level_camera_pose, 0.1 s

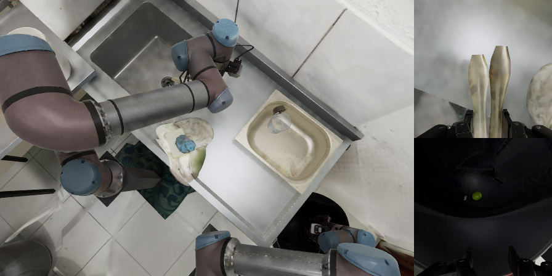R 508 1255 -217, -30 95 3, -62 -17 -77, 49. L 8 908 368, -15 98 -12, -27 -16 -95, 40. Camera 1893, 0 98 17, 100 0 0
R627814196470595503438483423049 L502727342485598488473484405040

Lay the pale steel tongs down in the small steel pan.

R627812196471596503438483423049 L526717327486598489474485405000
